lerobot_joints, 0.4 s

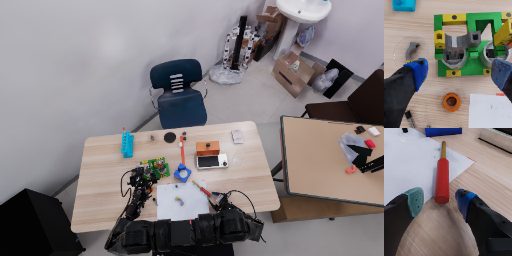R joints -2 36 -56 44 21 10 55, 195 -143 26, 69 65 -32, 68 -73 0, 35. L joints 2 -39 21 102 -36 27 36, 335 211 144, 75 4 -67, 5 -100 -1, 69. Camera -42 -37 1251, 50 -3 -87, -11 -99 -2
{"right_j1.pos": -1.8, "right_j2.pos": 36.0, "right_j3.pos": -56.0, "right_j4.pos": 43.7, "right_j5.pos": 20.7, "right_j6.pos": 10.5, "right_j7.pos": 55.1, "right_grip.pos": 38, "left_j1.pos": 2.2, "left_j2.pos": -38.7, "left_j3.pos": 20.5, "left_j4.pos": 101.9, "left_j5.pos": -36.5, "left_j6.pos": 27.4, "left_j7.pos": 35.6, "left_grip.pos": 73}

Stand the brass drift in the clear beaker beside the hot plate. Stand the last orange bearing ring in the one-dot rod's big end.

{"right_j1.pos": 1.1, "right_j2.pos": 32.3, "right_j3.pos": -56.8, "right_j4.pos": 38.3, "right_j5.pos": 19.8, "right_j6.pos": 11.4, "right_j7.pos": 55.2, "right_grip.pos": 38, "left_j1.pos": -0.2, "left_j2.pos": -42.7, "left_j3.pos": 21.0, "left_j4.pos": 99.4, "left_j5.pos": -39.7, "left_j6.pos": 17.8, "left_j7.pos": 48.1, "left_grip.pos": 74}
